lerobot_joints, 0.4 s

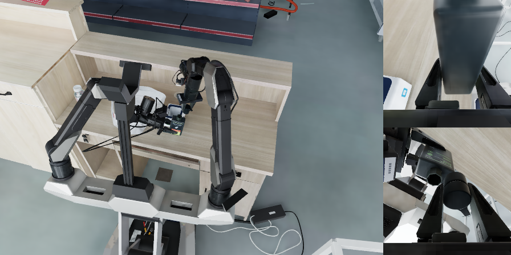R joints 35 107 -99 63 -1 3, 304 -141 248, -2 19 -98, 50 -85 -18, 30. L joints -45 131 -54 -51 -31 30, 279 -87 124, 6 -91 -41, -100 -7 1, 36. Camera -519 -312 1112, 63 11 -77, 18 -98 0
{"right_j1.pos": 34.8, "right_j2.pos": 107.1, "right_j3.pos": -98.9, "right_j4.pos": 62.6, "right_j5.pos": -1.1, "right_j6.pos": 2.9, "right_grip.pos": 28, "left_j1.pos": -45.4, "left_j2.pos": 131.1, "left_j3.pos": -54.0, "left_j4.pos": -51.4, "left_j5.pos": -30.7, "left_j6.pos": 30.5, "left_grip.pos": 34}

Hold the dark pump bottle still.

{"right_j1.pos": 28.1, "right_j2.pos": 115.1, "right_j3.pos": -111.9, "right_j4.pos": 68.4, "right_j5.pos": -6.1, "right_j6.pos": 13.1, "right_grip.pos": 0, "left_j1.pos": -45.1, "left_j2.pos": 131.5, "left_j3.pos": -51.6, "left_j4.pos": -55.9, "left_j5.pos": -35.4, "left_j6.pos": 30.8, "left_grip.pos": 0}
